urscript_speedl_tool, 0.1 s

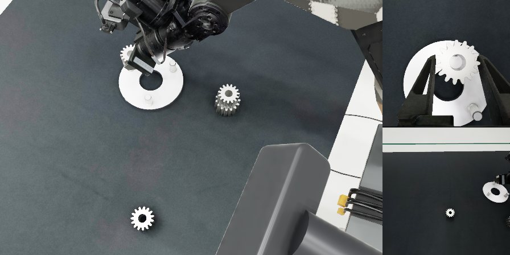R -116 589 378, -57 80 20, 33 0 95, 41. Camera 659, 0 93 36, 100 0 0

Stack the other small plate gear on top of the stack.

speedl(in_tool([-0.064, -0.009, -0.106, 0.02, 0.07, 0.00]), a=5)
rq_move(255)
